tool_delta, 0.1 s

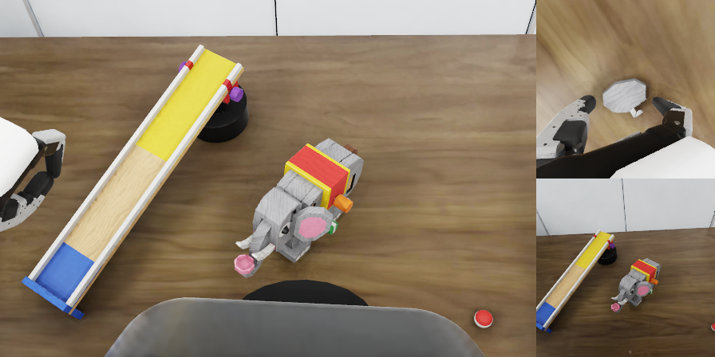R 458 839 490, 2 100 -1, 50 0 86, 72, tips -5 93 187, -5 184 182, -14 122 115, -33 124 111, -52 127 109. L -258 605 379, 24 88 41, 45 -48 75, 0, tips 8 140 168, 7 155 171, 17 123 114, 36 124 110, 55 127 108. Camera 864, -5 85 52, 100 6 0

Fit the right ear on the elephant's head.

R505499508501502500508t500500500i500500500 L500500500500500500500t500499501m500500500r500500500
